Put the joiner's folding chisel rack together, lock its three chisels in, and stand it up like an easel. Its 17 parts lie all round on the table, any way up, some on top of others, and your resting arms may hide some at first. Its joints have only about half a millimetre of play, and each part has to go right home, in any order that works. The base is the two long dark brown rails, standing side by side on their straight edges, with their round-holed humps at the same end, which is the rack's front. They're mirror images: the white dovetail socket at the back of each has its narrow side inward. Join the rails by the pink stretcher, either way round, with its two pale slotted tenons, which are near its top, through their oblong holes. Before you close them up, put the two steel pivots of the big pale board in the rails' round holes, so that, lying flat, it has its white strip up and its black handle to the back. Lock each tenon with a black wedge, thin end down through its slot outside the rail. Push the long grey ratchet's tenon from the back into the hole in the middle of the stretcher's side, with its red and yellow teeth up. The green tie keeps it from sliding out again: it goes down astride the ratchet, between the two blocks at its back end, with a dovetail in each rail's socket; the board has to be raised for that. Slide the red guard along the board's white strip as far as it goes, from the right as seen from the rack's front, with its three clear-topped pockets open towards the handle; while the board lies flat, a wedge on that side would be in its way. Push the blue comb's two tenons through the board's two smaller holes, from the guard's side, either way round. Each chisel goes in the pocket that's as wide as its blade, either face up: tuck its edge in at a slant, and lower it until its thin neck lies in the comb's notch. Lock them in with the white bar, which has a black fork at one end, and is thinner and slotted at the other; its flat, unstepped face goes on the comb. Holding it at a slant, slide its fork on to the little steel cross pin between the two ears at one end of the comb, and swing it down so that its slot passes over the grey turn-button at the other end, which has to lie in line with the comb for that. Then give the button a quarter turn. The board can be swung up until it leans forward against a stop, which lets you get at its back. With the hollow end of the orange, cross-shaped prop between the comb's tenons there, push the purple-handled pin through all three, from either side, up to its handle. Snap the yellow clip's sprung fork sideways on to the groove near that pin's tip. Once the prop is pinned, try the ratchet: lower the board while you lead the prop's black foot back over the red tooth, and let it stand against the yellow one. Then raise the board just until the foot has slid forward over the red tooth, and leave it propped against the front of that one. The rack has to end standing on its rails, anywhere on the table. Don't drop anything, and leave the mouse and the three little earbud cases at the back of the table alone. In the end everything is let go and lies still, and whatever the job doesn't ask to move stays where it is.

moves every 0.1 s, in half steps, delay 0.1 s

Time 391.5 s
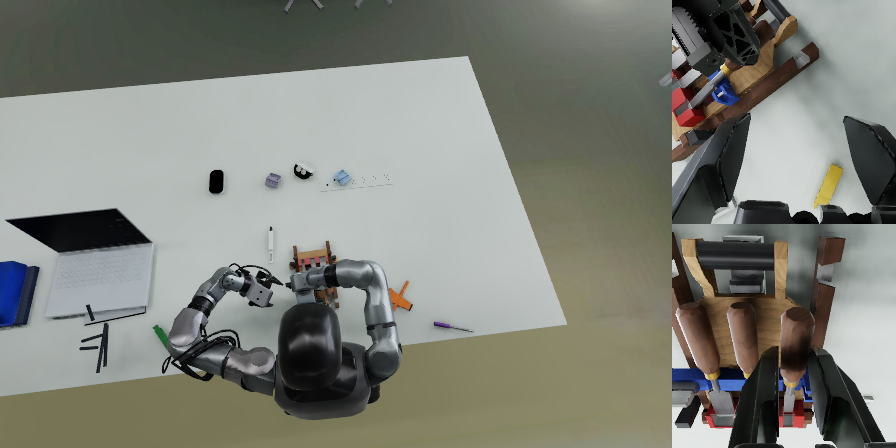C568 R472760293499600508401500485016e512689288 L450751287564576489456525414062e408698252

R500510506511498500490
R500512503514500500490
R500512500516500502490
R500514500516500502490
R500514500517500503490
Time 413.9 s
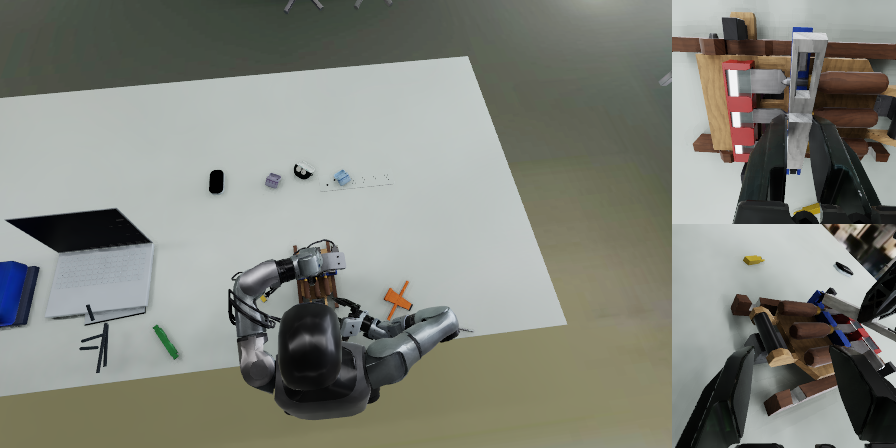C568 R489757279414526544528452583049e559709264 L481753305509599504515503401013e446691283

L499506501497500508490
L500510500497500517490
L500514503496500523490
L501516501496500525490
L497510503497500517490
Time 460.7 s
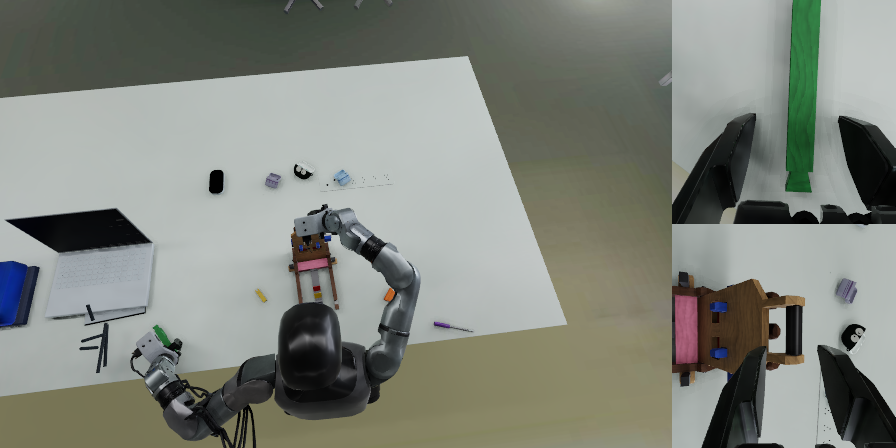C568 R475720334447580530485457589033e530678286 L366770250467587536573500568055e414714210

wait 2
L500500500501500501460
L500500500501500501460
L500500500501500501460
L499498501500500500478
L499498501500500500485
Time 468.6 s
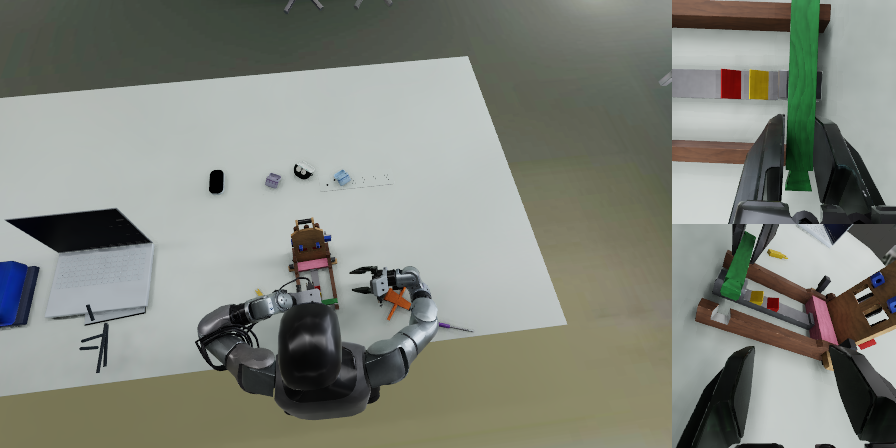C568 R506756298404529499486455588049e551722265 L475762281547588508517500401016e416717260

R500506489 L504496504
R500506489 L504496504
R500506489 L504496504
R500506489 L504496504
R499506490 L504496504
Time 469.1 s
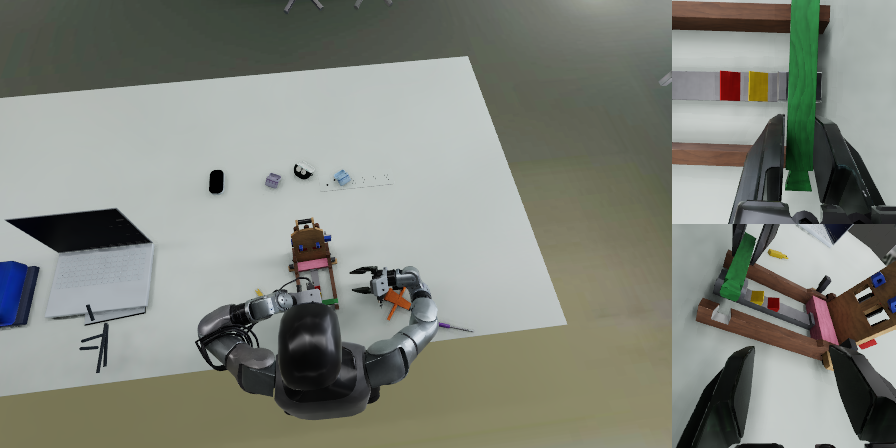C568 R506756298404529499485455588049e551722265 L475762281547588508517500401016e417717260

R499506490 L504496504
R500506489 L504496504
R500506489 L504496504
R499506490 L503498503
R500506489
R500506489
R499506490 L500504500
R500506489 L500510497499498499490
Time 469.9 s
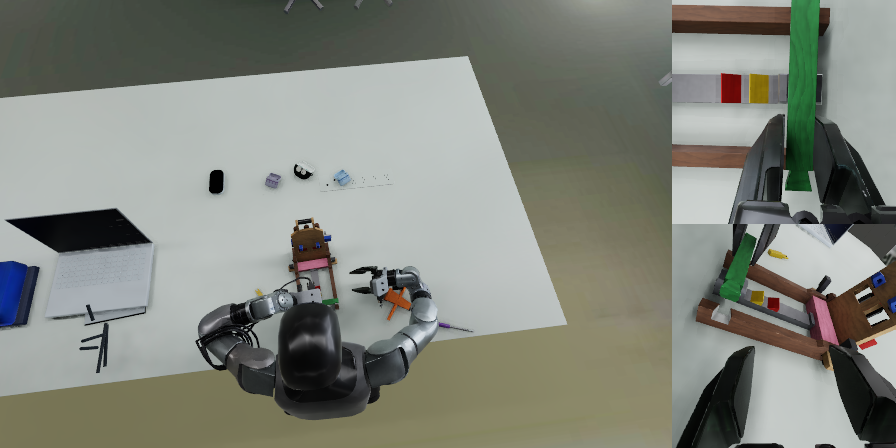C568 R506756298404529499485455588049e551722265 L475762281547588509516501401016e417717260

R500506489 L500512497
R500506489 L499508499
R500506489
R500506489
R500506489
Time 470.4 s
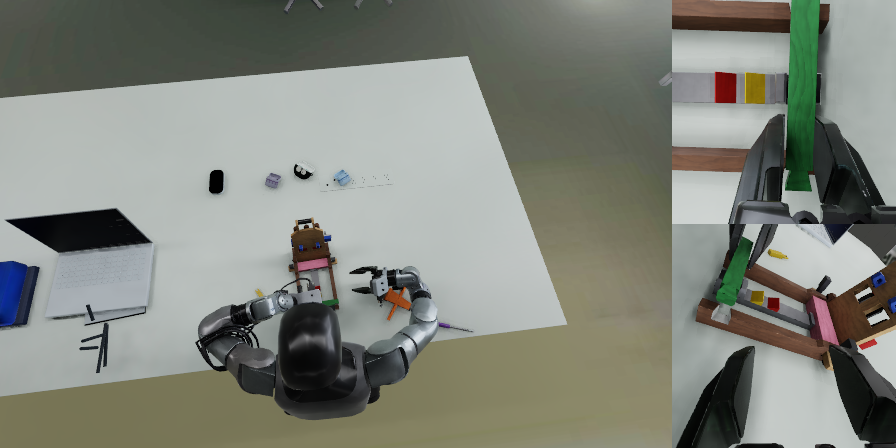C568 R506756298404529499485455588049e551722265 L476763281548587508517500401016e417718260

R500506489
R500506489
R500504492
R500502494
hold
hold
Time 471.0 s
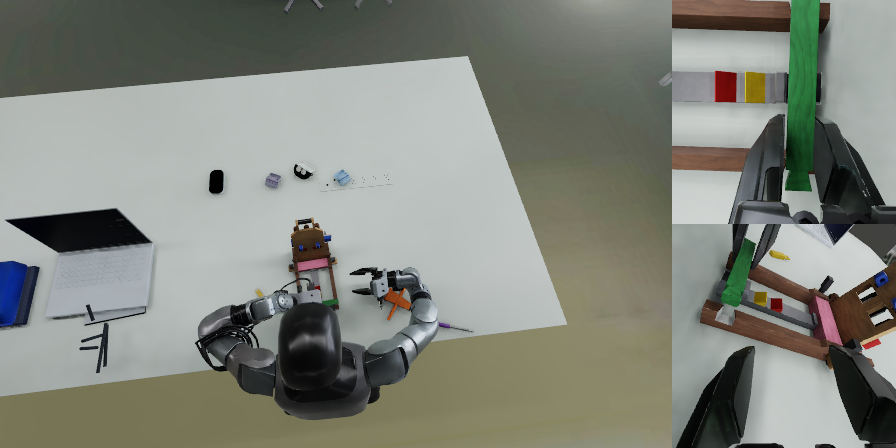C568 R506757297404529499486456589049e551722265 L476763281548588508517500401016e416718260

hold
hold
hold
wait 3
L500504500
L499510501500500497490
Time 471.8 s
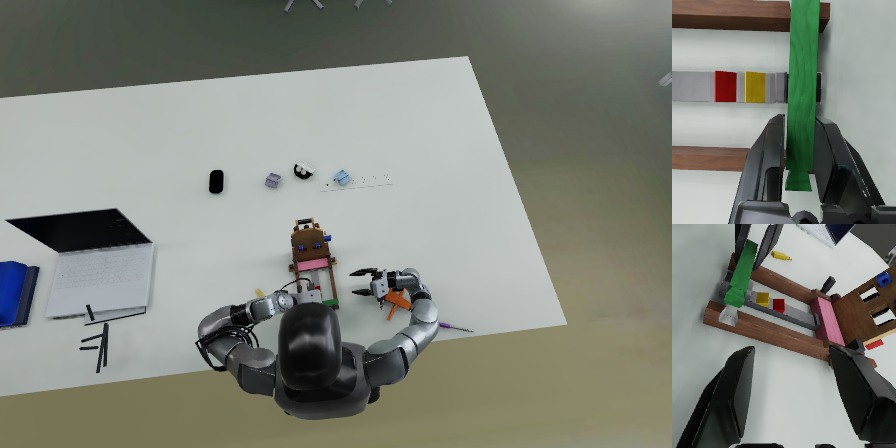C568 R506757297404529498485456589049e551722265 L476764280548587508517500401016e416718259

L499514501
L499514501
L503512500
L503512500
L503512500
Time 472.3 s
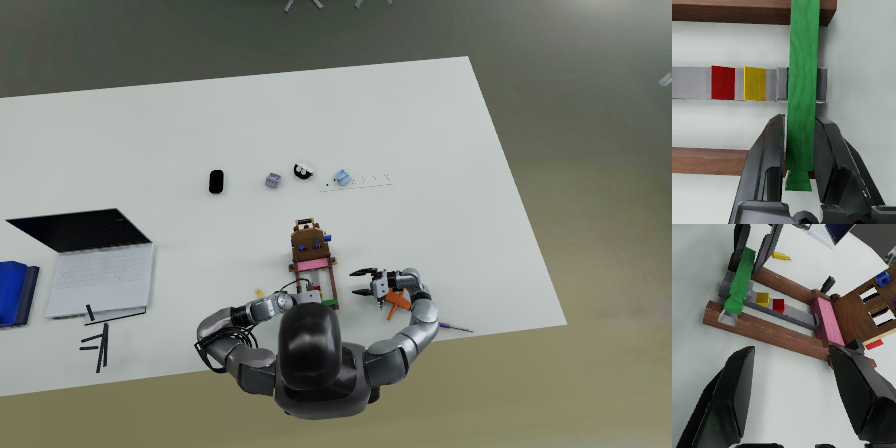C568 R506757297404529498485456589049e551722265 L475766281549587509518500402016e416718258

L501512499
L500512500
L500512500
L499512499499498501490
L497512497
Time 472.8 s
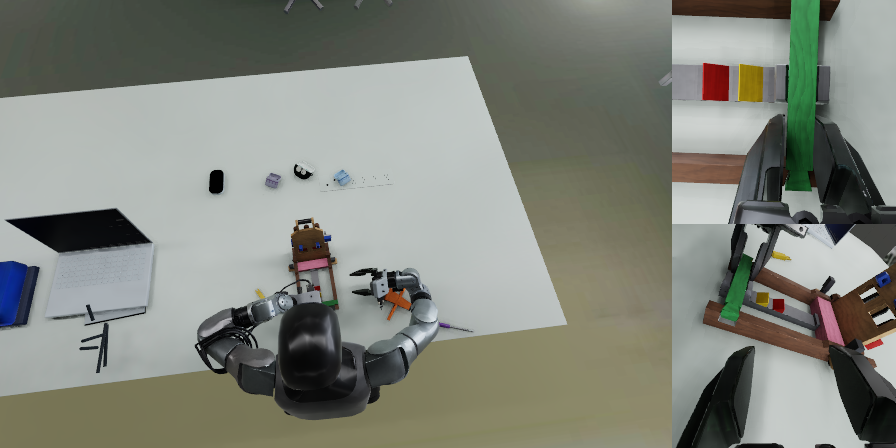C568 R506757297404528498485456589049e551722265 L475769281549587508517500402016e416719258

L496512496497498503490
L493512496
L493510496
L495508494
L495508494
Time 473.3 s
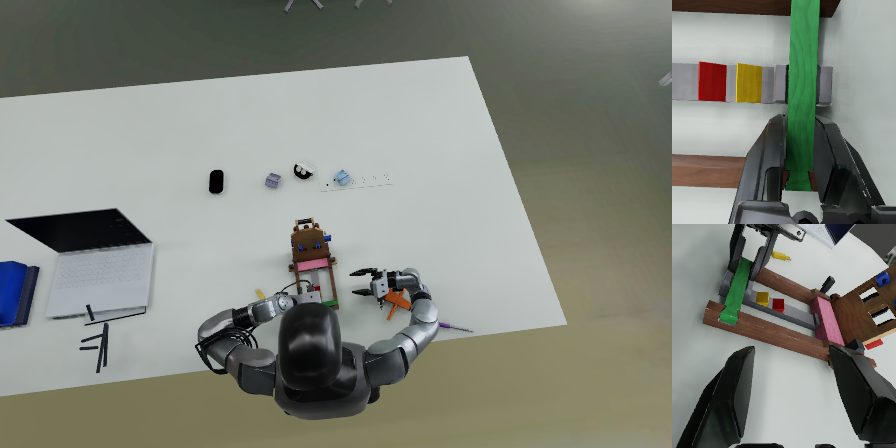C568 R506757297404528498485456589049e553721264 L475770281549587508518500402016e416719257

L493506496
L493506496
L495506494
L495508494
L493508496
L493508496
L495506494
L495508494
L493508496
L493506496
R526506492492512494500 L497504497
R550510483483526488500 L500500500500500500490
R563516474476530484500 L497502500500500500514
R560514474475530485500 L497502500500500500514
R556514475475532488500 L494482500500500500511
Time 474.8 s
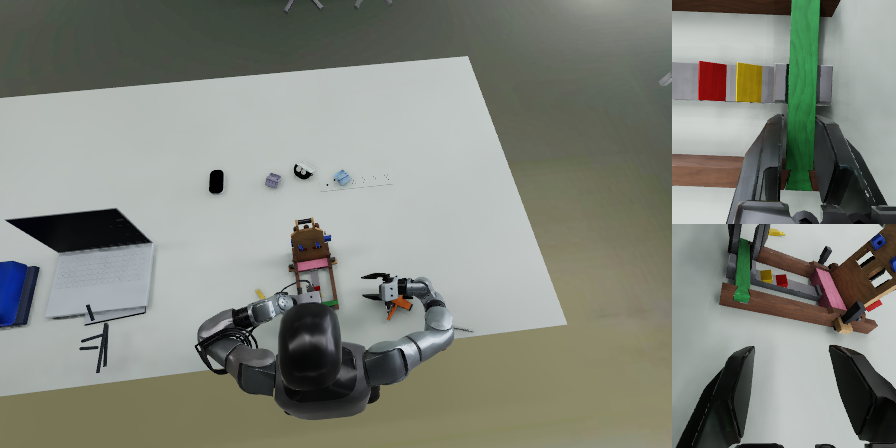C568 R517759293408538512499468595049e560715257 L475770281549587509518500402027e416719257

R560514476476534487500 L492460497
R564512478476536487500 L490444495
R564512478476534487500 L492442491
R567514478475536485500 L496462493
R569514479475536485500 L499482493
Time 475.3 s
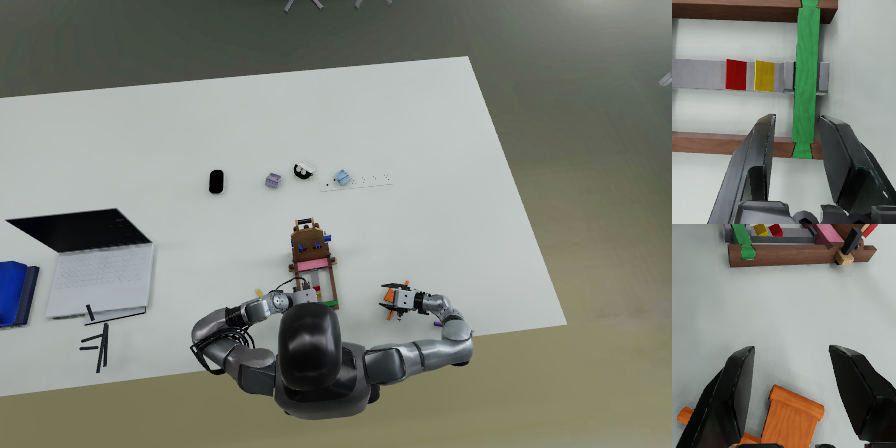C568 R532762288419552527522485596049e566705250 L472761281548587510518502402028e414715257

R541510486483524491500 L503494494
R540510487486520491500 L503496497
R541510486486520491500 L502498496
R549512482482522490500 L502498496
R530508488489514494500 L503498497
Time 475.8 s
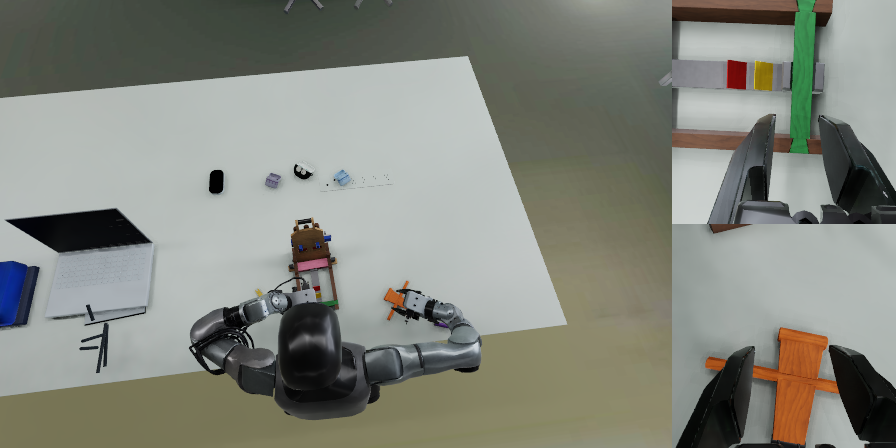C568 R542764285428561534538494592049e568700248 L472761281549587510518501402028e413714257

R526508489490512495500 L503498497
R526508487490510493500 L503498497
R527508485490512493500 L503498497
R523508487492510494500 L503498497
R522508488492508494500 L503498497
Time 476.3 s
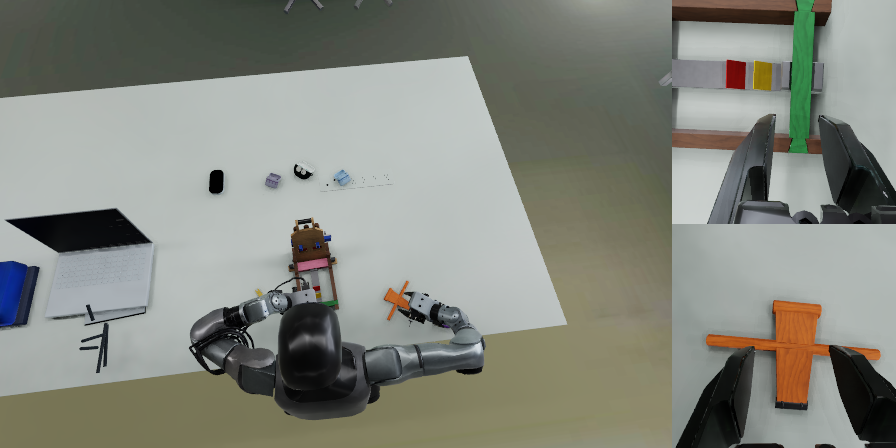C568 R546764283433565536546498589049e568697247 L472761281549587509518501402028e413714257

R523506489492508494500
R522506488492508494500 Le498488504
R519506488493508496500 Le498488504
R513506490494504497500
R509504492 L499502496
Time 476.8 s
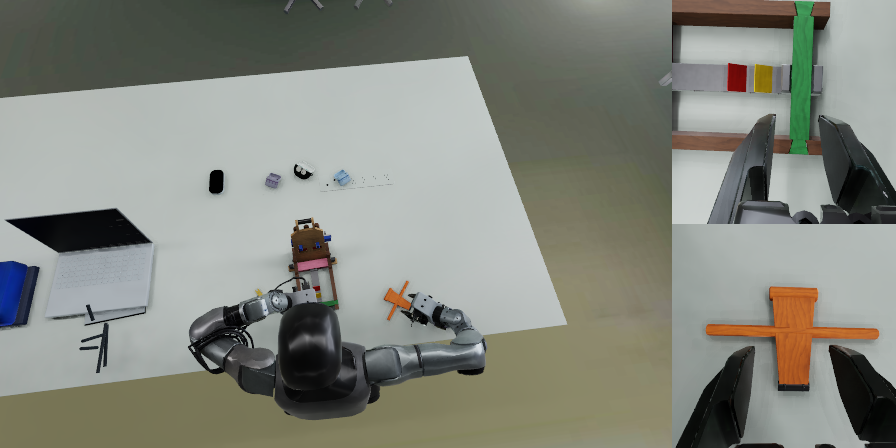C568 R549765283436567537550500586049e568696247 L473760281549587509517501402028e413713258

R509504492
R507504493
R507504493
R506504492
R506504492
R507504493
R506504492
R507504493
R507504493
R507504493
R506504492
R509516492
R510524493
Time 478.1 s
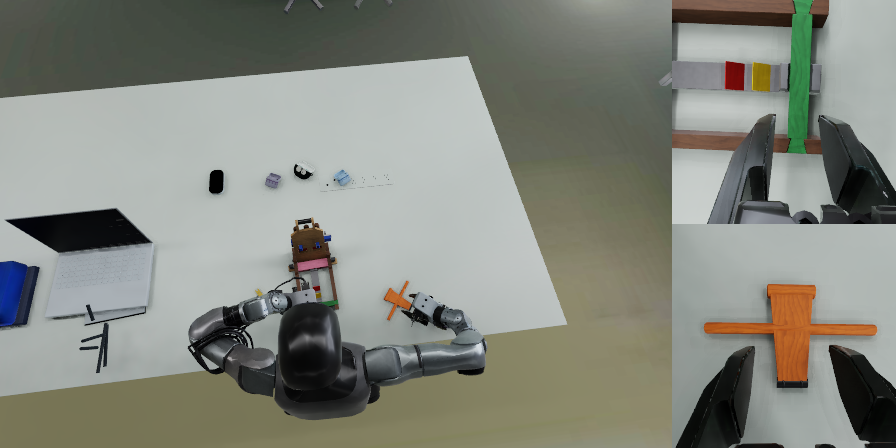C568 R549765282437568537551501586049e568697246 L473760280549587509518500402028e413713258

R511526495
R510520496
R507518496
R504518496
R503516497
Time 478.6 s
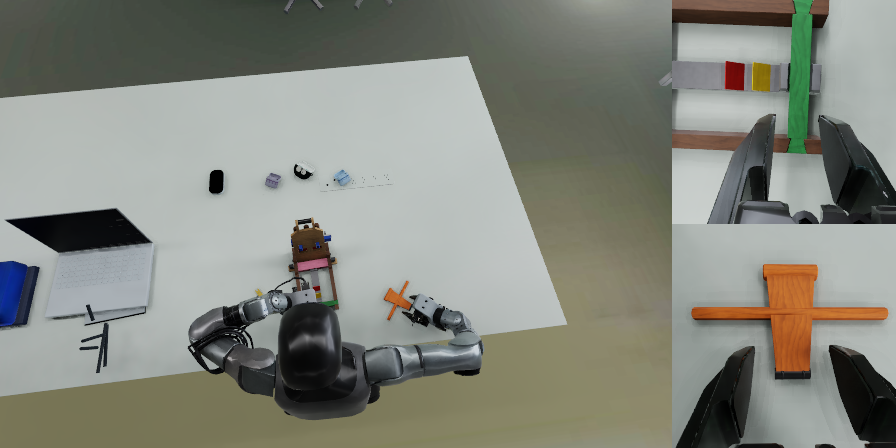C568 R551770282437568538552501585049e568701246 L473760280549587509518500402028e413713258

R503510497499498499494
R502506496499498499494
R503506494
R503506494
R503506494
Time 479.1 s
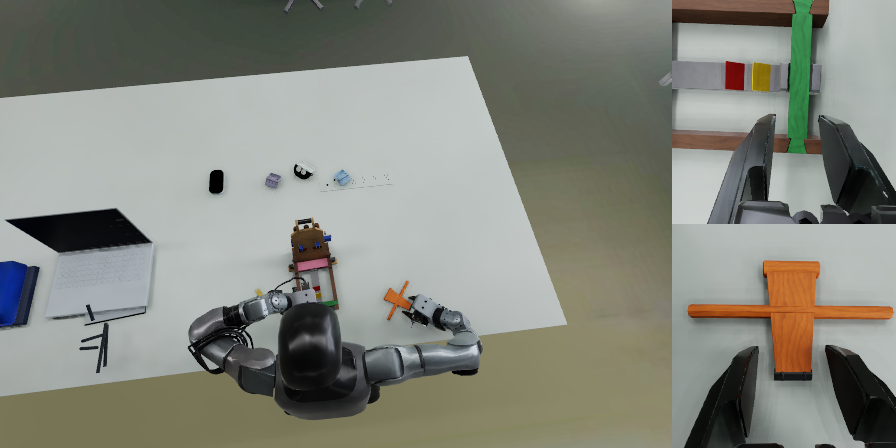C568 R550771282436567537551501586043e568703246 L473760280549587509518500402028e413713258

R503506494
R503506494497500497460
R504506496497500497460
R504504496499500499470
R503504497499500499476
R503504497499502499476
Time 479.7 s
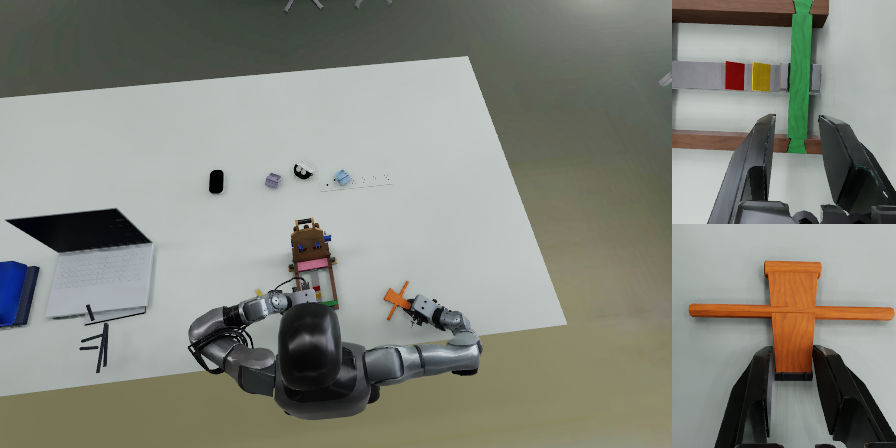C568 R550771282436567537550501586025e568703246 L473760280549587509518500402028e413713258

R504504496497502497476
R503500497
R504498496
R504498496
R504500496
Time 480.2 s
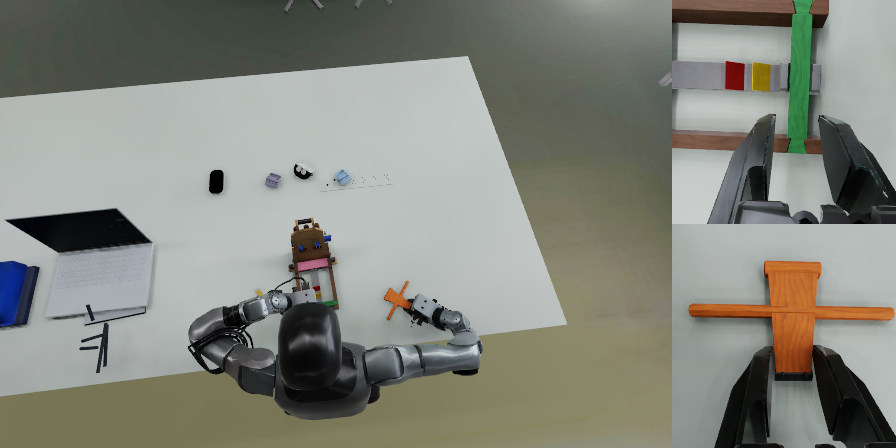C568 R550771282437568537551501586025e568702246 L473760280549587509518500402028e413713258

R502500496
R503500494
R503500494
R502500496
R502500496
R503500494
R502500496
R502500496
R503500494
R502500496
R502500496
R500476497
R499452499500500500490
R473444518508508506490
R444456534515518516490
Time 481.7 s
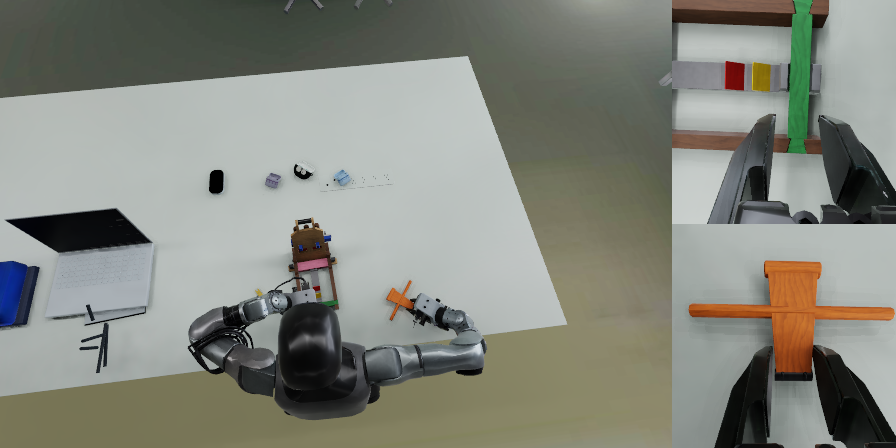C568 R551765283439569538552499585024e568697246 L473760280549587509518500402028e413713258

R442470532515516516490
R442476535515518513490 L507490513510500496500
R439474543518520513490 L512480527519498491500
R436474543518518513490 L516474534524498488500
R435472545519518515490 L517470539529498487500
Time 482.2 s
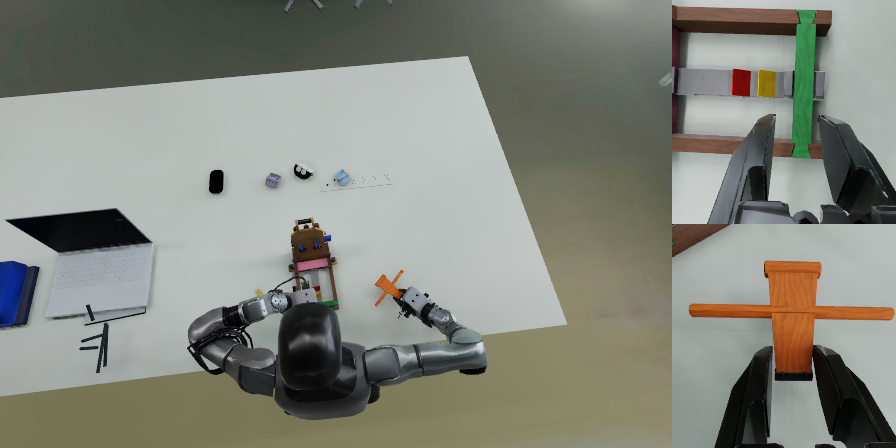C568 R539760292440557556566495575024e568694247 L474758283552584515519506402028e413712257

R431472546519520515490 L519468540532498487500
R434472543519518515490 L517468539530498488500
R431472543521518513490 L516466540530498488500
R431470546522518515490 L516466540530498485500
R434468543521516513490 L514468539529498487500
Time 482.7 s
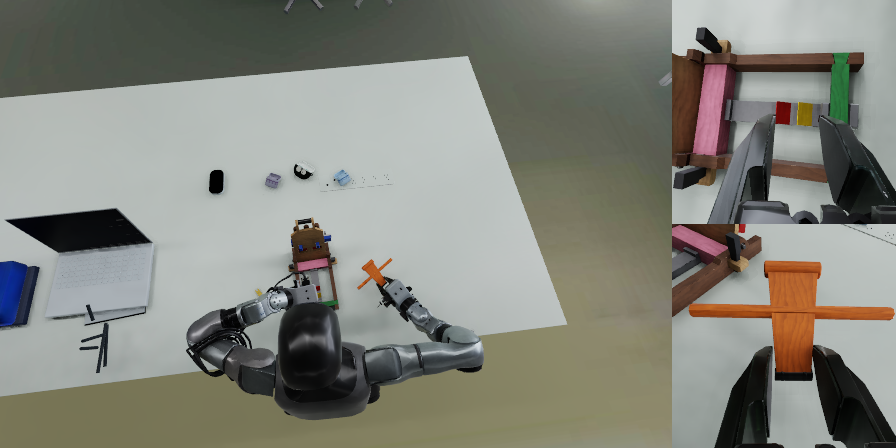C568 R526756302446543572578493562024e567699249 L477752291559574531522523405028e412713256

R435466545521518513490 L516468540529498487500
R431466546522520515490 L516466543530498488500
R435466545522518515490 L516468540530498488500
R438464545522518512490 L516468540530498488500
R436462546524520513490 L516468540530496485500
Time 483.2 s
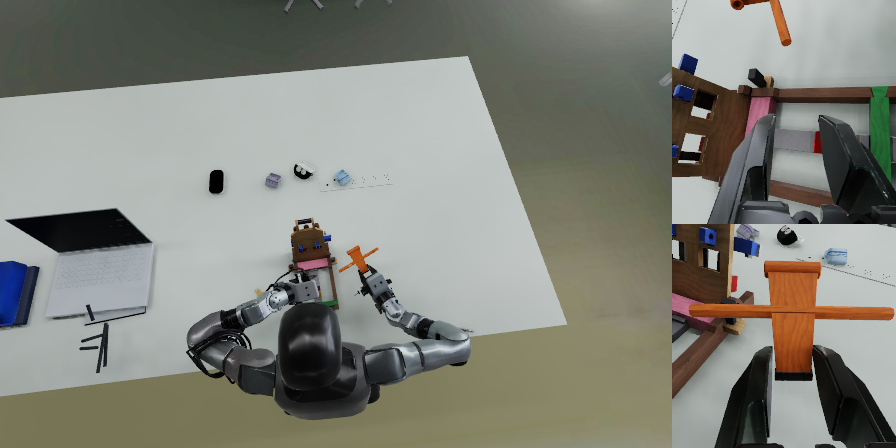C568 R513752311456529585588493548024e564710252 L481746298565561546526539411028e412714255

R435462542524518513490 L516468537529498487500
R462470527517510506490 L517468539529498487500e505508506
R488478517510504502490 L517468539530498488500
R496480507507500502490 L516472534526498489500
R494478505507500504490 L511480523519498493500
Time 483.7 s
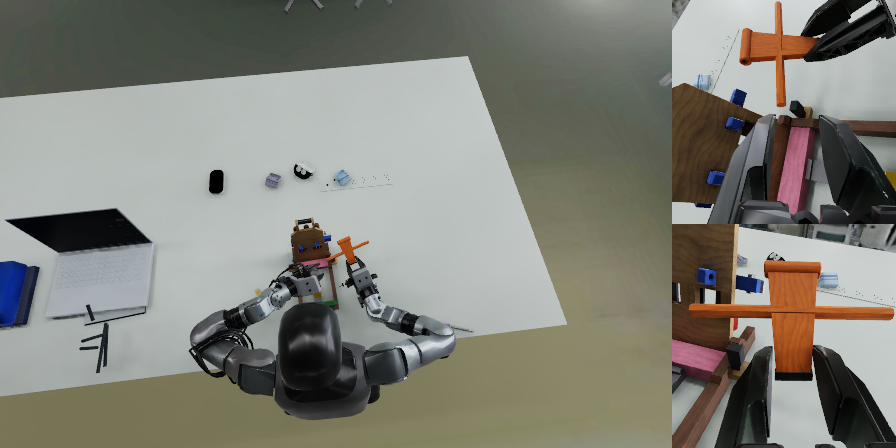C568 R506750316462521590592494540024e560718255 L484740306569544557532552421028e413716256

R491478505507500504490 L509488519513498496500
R491478505507498504490 L514492517510500496500
R490478504507498504490 L514494517509500497500
R490478504507498504490 L512496516507500499500
R490478504507498504490 L512496516507500499500
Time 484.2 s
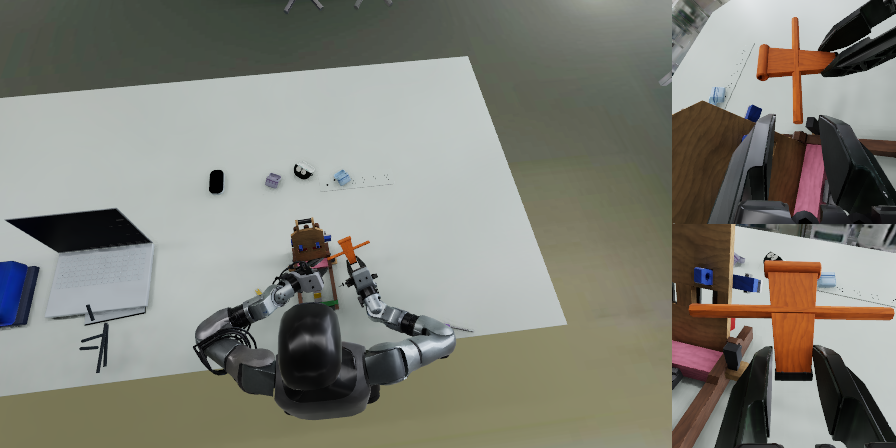C568 R506750316463521591592493539024e560718255 L486739310570540560534555424028e415718257

R490478504507496504490 L512496516506500497500
R490476504507496504490 L511496514506500497500
R489476505508496506490 L507496510
R489476505508498506490 L504494504
R489476505508498506490 L503494503
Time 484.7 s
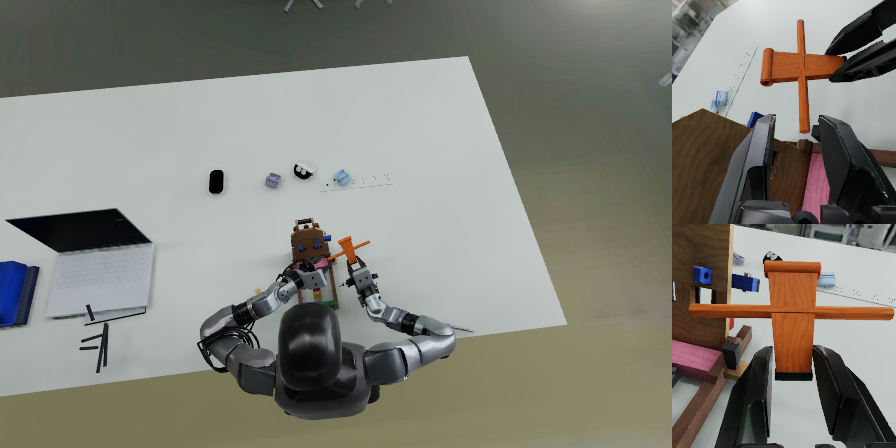C568 R506750316463521591592493539024e560718255 L488740312570538561535556425028e417720259

R489478502507498504490 L504492502
R490478504505498506490 L504492502
R490478504505498506490 L504494502
R489478502505496506490 L503494500
R489478502505496506490 L501494501
R490478504505498506490 L501494501
R490478504505498506490 L501494501
R489478502505498506490 L501494501
R489478502505498506490 L501494501
R490478504505498506490 L501494501
R490478504505498506490 L501494501
R490478504505498506490 L501494501
R490478504505498506490 L501494501
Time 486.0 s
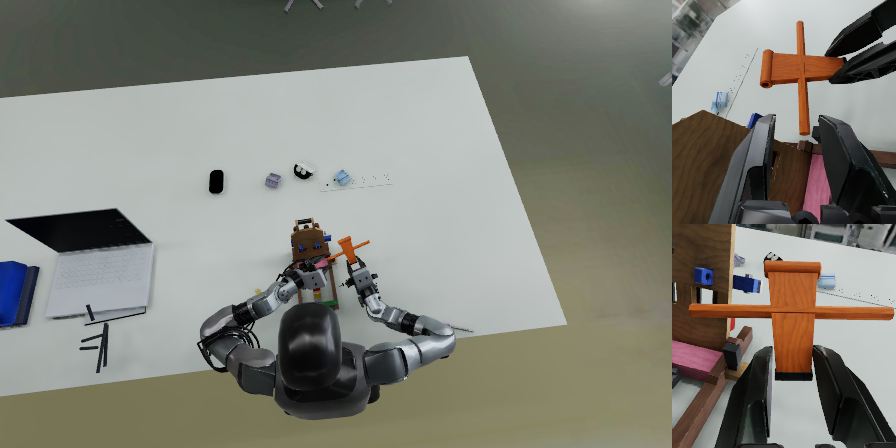C568 R506750316463521591592493539024e560718255 L488739312570538561534556425028e417720259

R490478504505498506490 L501496501
R490478504505498506490 L501496501
R491482503505498506490 L501496501
R494488503 L501496501
R496492501 L501496501
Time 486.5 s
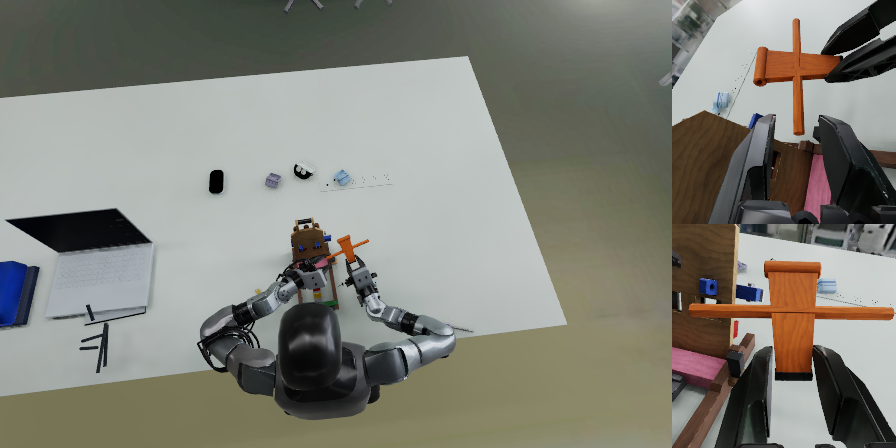C568 R505748317462518591592494539024e560718255 L488739312570538561534557425028e417720259

R497496500 L501496501
R497496500
R497496500 L504510502497500494500
L507520502493500490500
L504520502493500493500
L503512500
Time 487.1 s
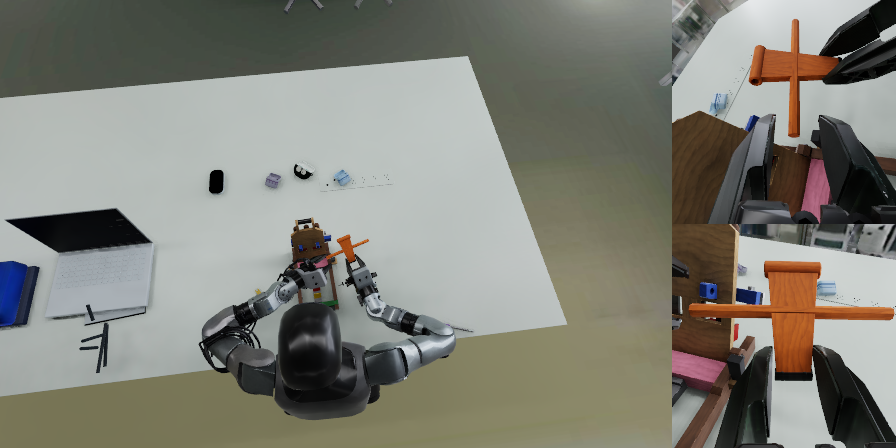C568 R505748317462518591592494539024e560718255 L489740312571536561537554425028e418721259

L513512507
L522516515
L521516513
L514518512
L512514510
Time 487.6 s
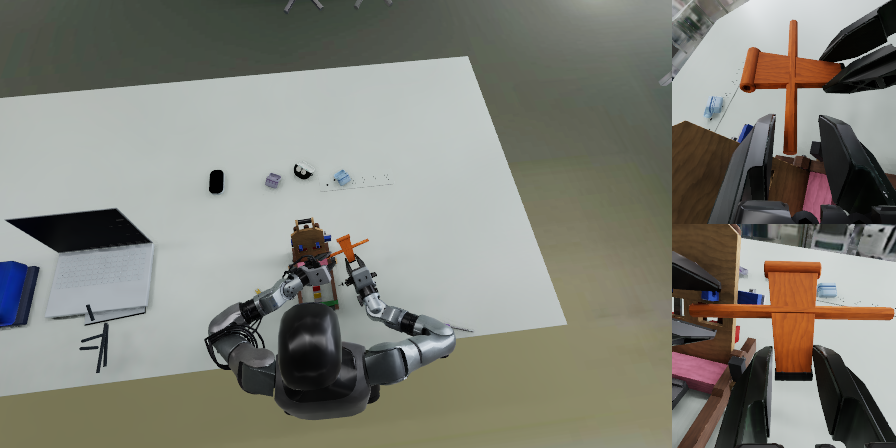C568 R505747317462517591592494540024e560718255 L493742315572535560537553424028e421723261

L512512510
L507510507
L505512506
L511510506
L514510506
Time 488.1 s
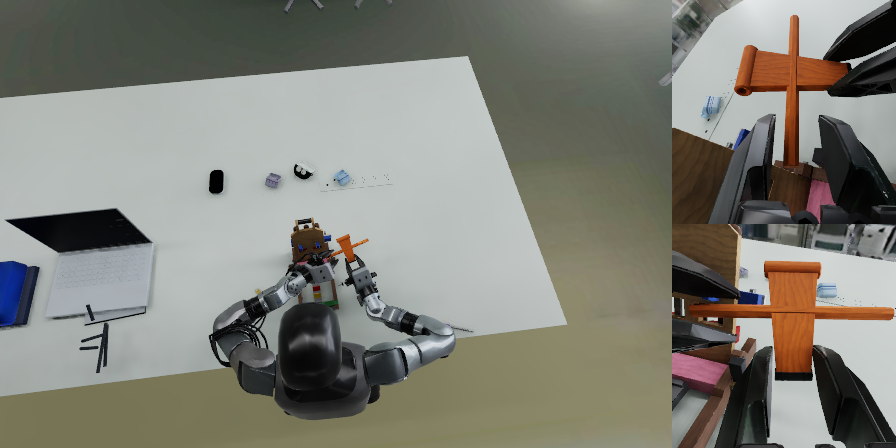C568 R505747317462517591592494540024e560718255 L495744317571536560537553424028e424724263

L513510507
L507508504500502500493
L504504502500502500493
hold
L503502497
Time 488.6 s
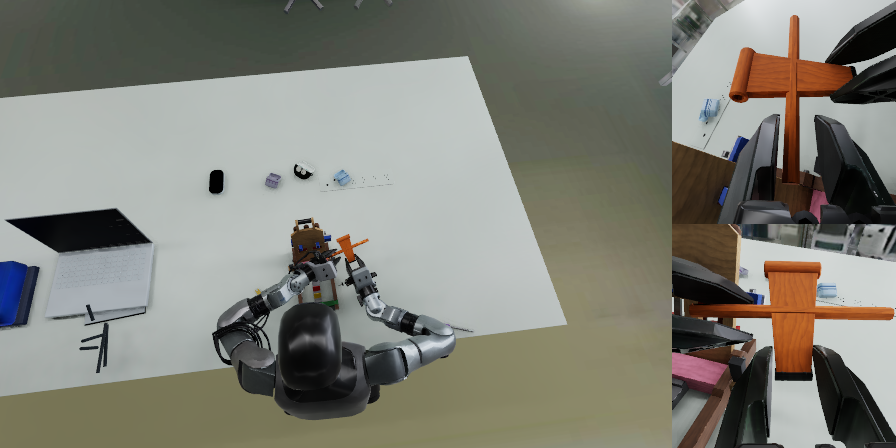C568 R505747317462517591592494540024e560718255 L496745319572535560537553424022e425725264

L503502497
L503502497
L503502497499502501477
L503502497499502501477
L504504493497502500491
L504504493499502499492
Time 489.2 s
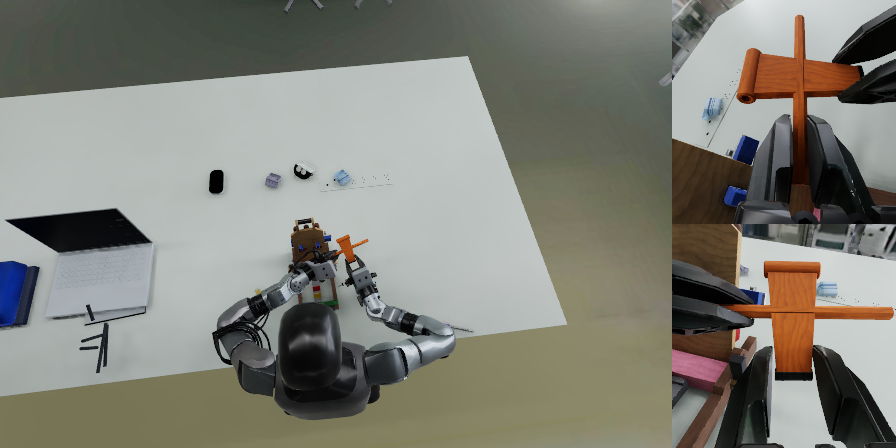C568 R505748317462517591592494540024e560718255 L496745319571535561538554425009e425725264

L504504493499502499492
L506504492497504500492
L506504492
L506504492
L504504493
L504504493
L504504493
L504504493
L504502493
L504502493
L504502493
L504502493
L503502494
L503502494
L503502494
L503502494
R499500501500500500514 L503502494
R499500501500500500512 L503502494
R501500501501500499509 L504502496
R503508497 L494496511504494499492
R503510497 L494494511504494499492
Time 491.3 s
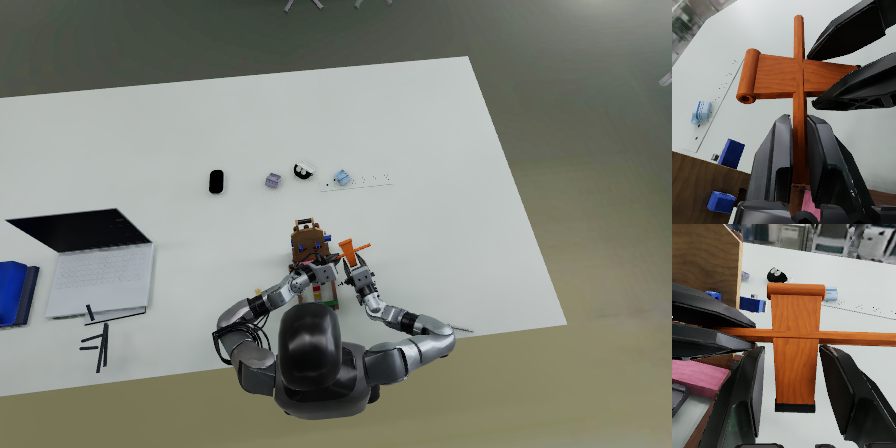C568 R504746317461515591592495540035e560718255 L497746317573537557534553422009e425725264

R503510497 L493494513504494499492
R509508486 L493494513503494500492
R512508478 L493494513503494500492
R512506472 L491496514503494500492
R509508475 L493494513503494500492
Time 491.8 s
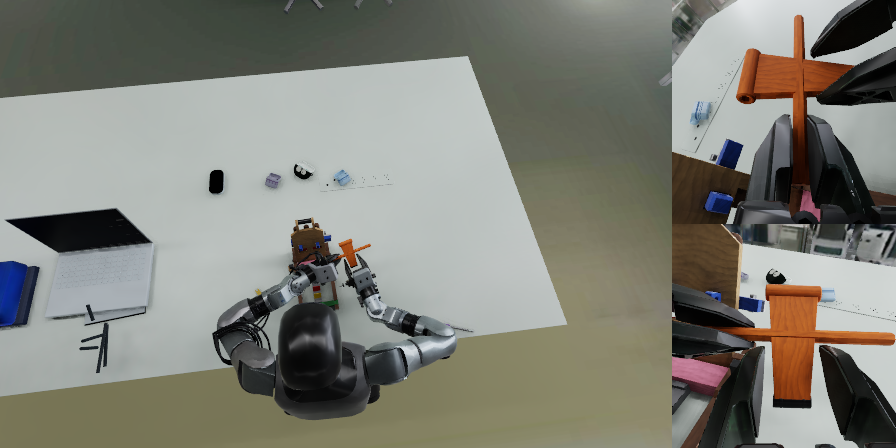C568 R506745315462514591592494539035e561717254 L497746317573537557534552422009e426725264

R509510475494500497500 L493494513503494500492
R508510476494500497500 L493494513504494499492
R508510476494498497500 L493492513504494499492
R509512478496498496500 L493492513504494499492
R508514482 L491494514503494500492
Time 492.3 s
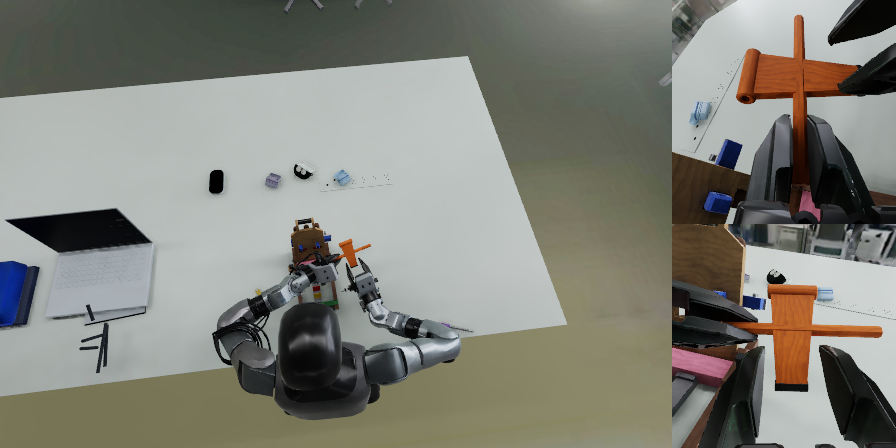C568 R507744312461515591592495540035e562716252 L497746316573537557534552422009e426725264

R506514486 L491494514503494500492
R505514490494500497500 L491494514503494500492
R505516490494500497500 L491494514504494499492
R505516490494500497500 L491494514506494500492
R505518490496500496500 L493494513506494500492
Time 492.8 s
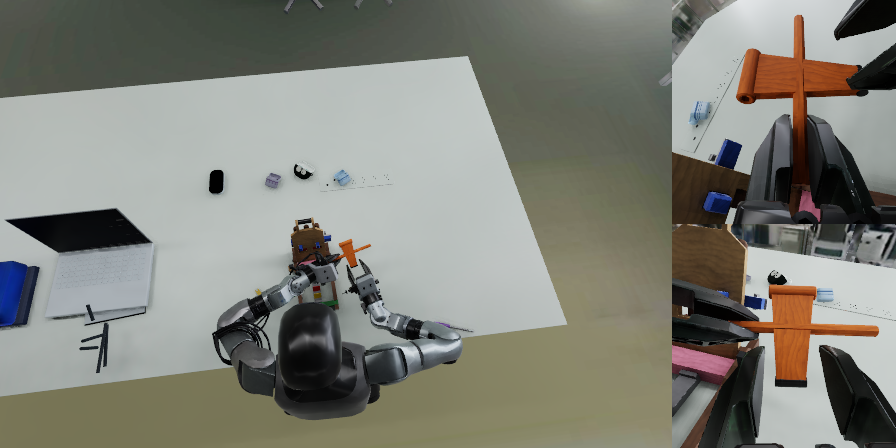C568 R507744311461514591592495540035e563715252 L497746317573537557535552422009e426725264

R505518490495500494500 L493494513503494500492
R504518493495500494500 L494496511503494500492
R506518492493500496500 L494496511
R504518493493500496500 L494494511
R503518492493500496500 L493494510
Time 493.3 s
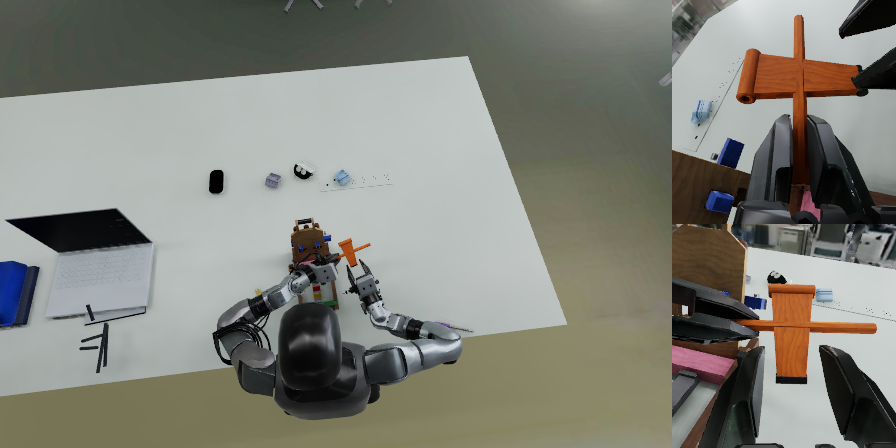C568 R507744311461514591591494540035e563715252 L497746317573537558535552422009e426725264

R503518492494500497500 L494494511
R504518493494500497500 L494494511
R504518493494500497500 L493494510
R506518492495500494500 L493494510
R506518492493500496500 L494494511
R504518493493500496500 L494494511
R503518492493500496500 L493494510
R503518492493500496500 L494494511
R519518491493512501508 L466498499511502506492
R534520493491522505508 L438502490519506512492
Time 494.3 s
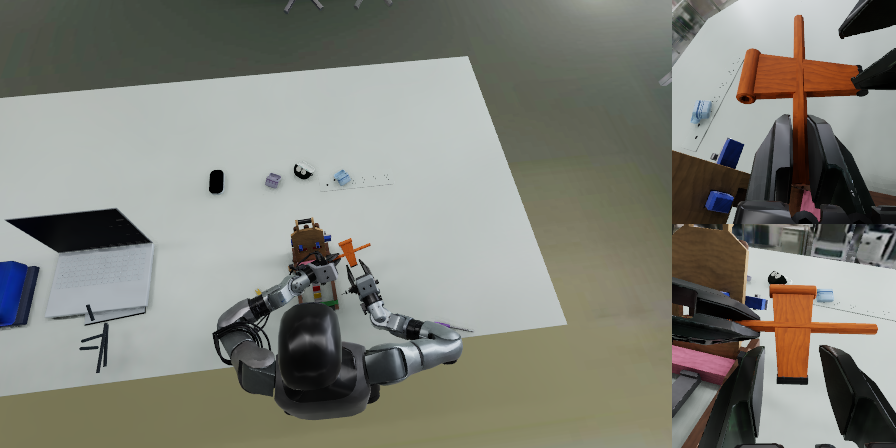C568 R508744311463514592592495538038e563715251 L496746317572537558535553423009e424724262

R538518494491526508505 L434502482525512512492
R541516494491528508500 L440498477527514511492
R544518491490530510500 L436500475527516511492
R541518491490528510500 L434502480525514512492
R541518491488528508500 L434502480526514514492
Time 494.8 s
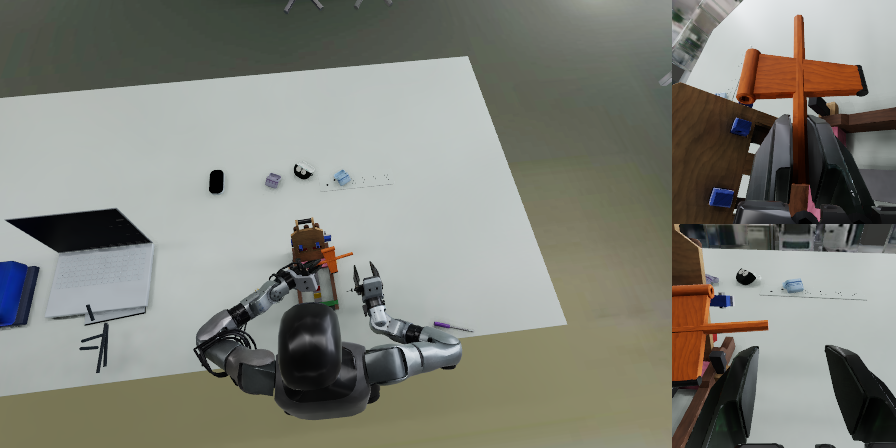C568 R516745310481515597598505518043e562717248 L480748311575535556522567429009e414719254

R544520489487530510500 L430502478526514514492
R541520486486528508500 L428502482526512514492
R549524482484532509500 L459498492517508506492
R557526479481536509500 L482496501510502502492
R565530472478540512500 L490496507506496500492
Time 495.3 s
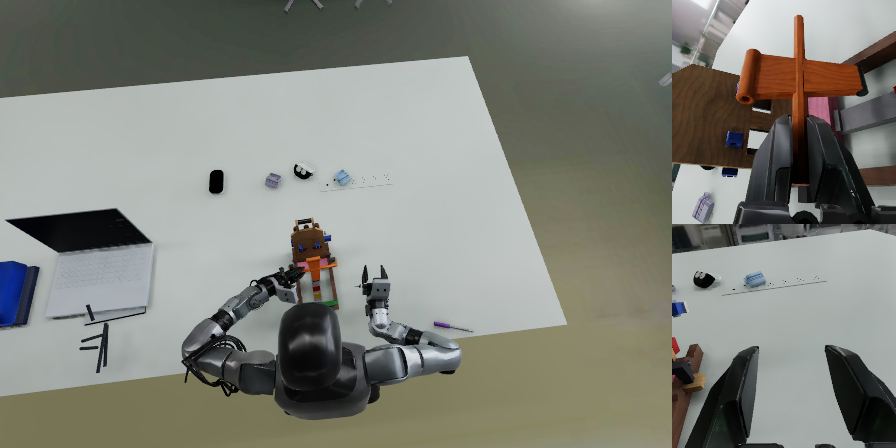C568 R526747309503522598599514494043e562718245 L470749307578534553510577437009e410714248

R566530471478542512500 L490498507504496502492
R568530467478542512500 L490498507
R568532464476540512500 L490498507
R566532460476540512500 L490498507
R566532457474540511500 L491498508
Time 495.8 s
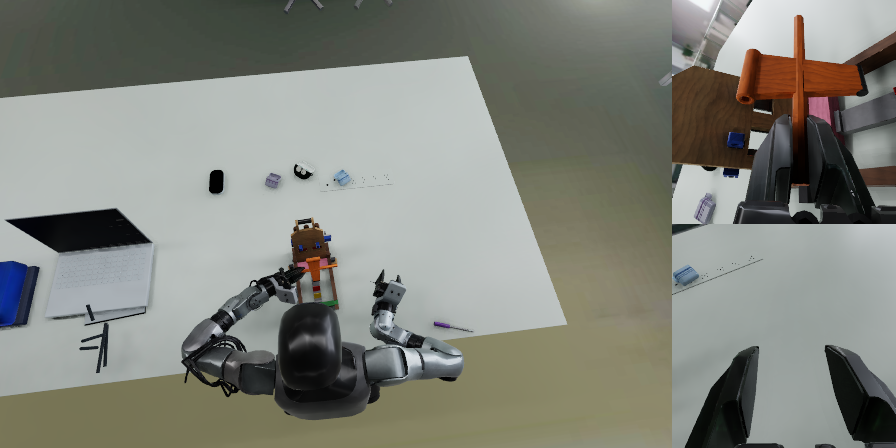C568 R538751304527534590591521465043e563717242 L470749307578533554510577437009e410714248

R568532453474540511500 L491498508
R568532450474540511500 L493498507
R567532445474540511500 L493498507
R565532441474540511500 L494498505
R566530438473540509500 L494498505
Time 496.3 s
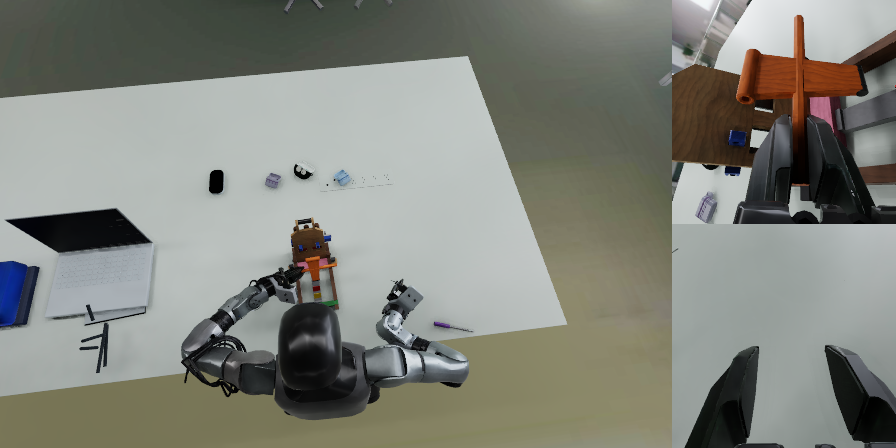C568 R554756294550552569571521433043e565713239 L470749307577533554510577438009e410714248

R566528435473540509500 L494498505
R564526431473540509500e508474476 L494498505
R563526427473540509500e506474475 L494498505
R541518450481526507500 L493498507
R535514456483522505500 L493498507
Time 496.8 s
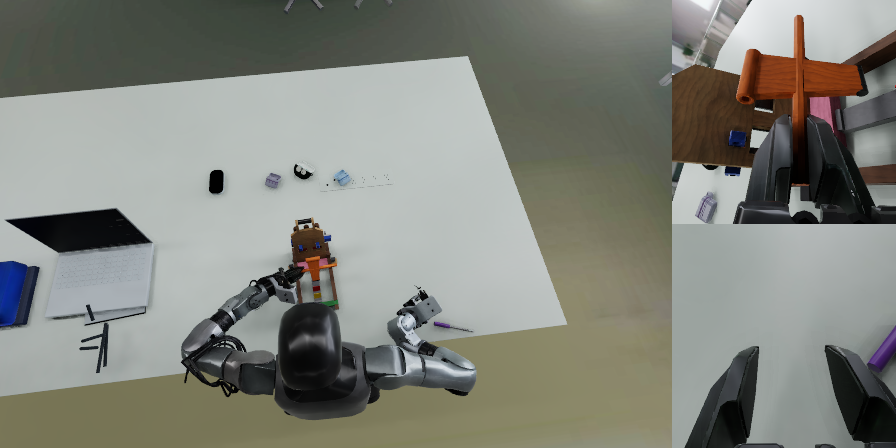C568 R567760282562566543547514413043e567708235 L469749307577533554510578438009e410714248

R535516450481522504500 L494500505
R538516445480524502500 L494500505
R525514460486516502500 L496500504
R522512465487512501500 L496500504
R522512465487512501500 L496500504
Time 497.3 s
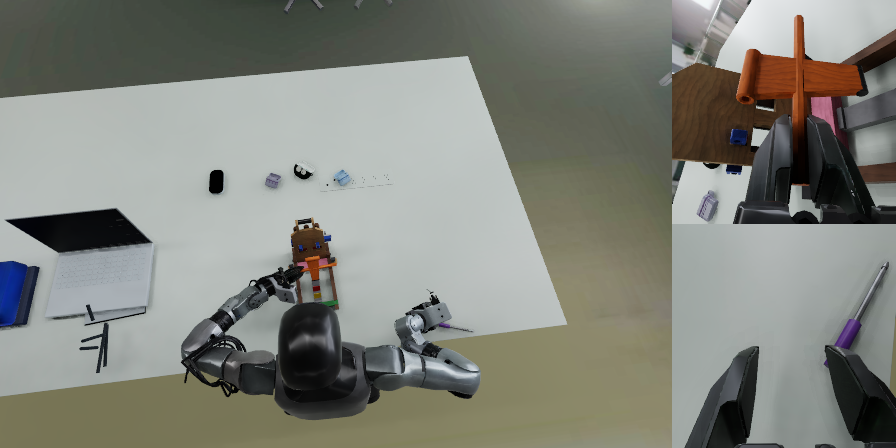C568 R572762276564571530534509406043e567705234 L469749307577533555510578438009e410714248

R524512464487512501500 L496500504
R521510467489510500500 L496500504
R519508468487508498500 L496500504
R519508471489508497500 L497498503
R519508471489508497500 L497498503
